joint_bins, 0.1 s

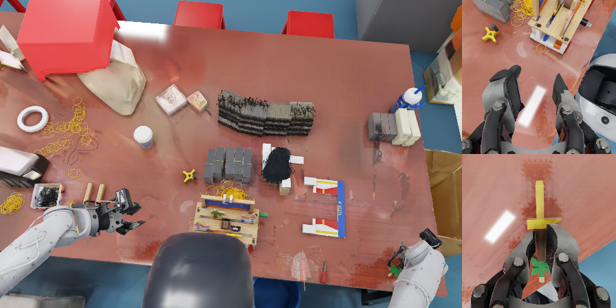R joints -71 -40 99 -52 -40 15 64, 336 -683 45, 18 -18 -97, -74 -67 -1, 12. L joints 36 -2 -16 -110 32 -34 -3, 367 258 250, 36 -71 -61, -89 -45 0, 36. Camera 58 -50 1396, 44 2 -90, 8 -100 1

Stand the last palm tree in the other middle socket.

127 127 127 125 134 128 124 0 128 128 128 128 128 128 128 77
